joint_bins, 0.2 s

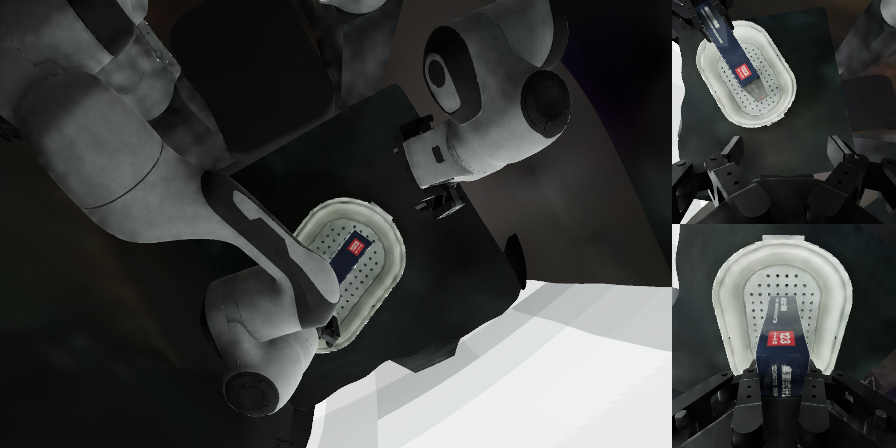R joints 9 14 -1 -118 23 122 13, 536 -113 169, -17 31 -94, -90 -44 1, 31. L joints -14 -18 5 -138 -22 120 52, 429 113 294, -4 -34 -94, -99 10 0, 85. Camera 485 -47 1252, -5 2 -100, 45 89 0

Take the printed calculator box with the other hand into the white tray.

128 134 129 126 130 136 125 0 128 128 128 128 128 128 128 255
